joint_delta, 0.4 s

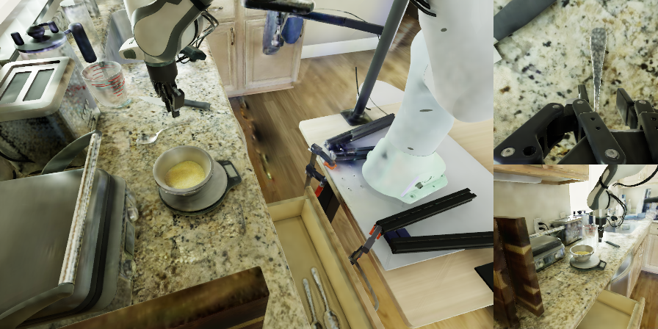R joints -18 28 -13 -106 9 133 -63, 558 -319 64, -1 0 -100, -46 89 0, 34. Camera 509 365 556, -17 -64 -75, -97 25 0

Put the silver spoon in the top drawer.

R500507504514501492505501
